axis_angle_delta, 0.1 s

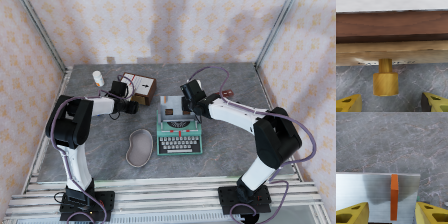R 384 -123 128, 67 1 -74, 3 -100 0, 39. L 447 170 28, 55 -20 -81, -33 -94 1, 47. Camera -161 14 866, 56 -3 -83, -4 -100 1

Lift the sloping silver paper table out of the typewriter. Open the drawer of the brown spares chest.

right position: 1.0 -0.2 0.8; rotation: 0.00 -0.88 -0.47 3.1; gripper: 3.8
left position: 1.7 -0.2 1.7; rotation: -0.16 -0.93 0.34 4.5; gripper: 4.6
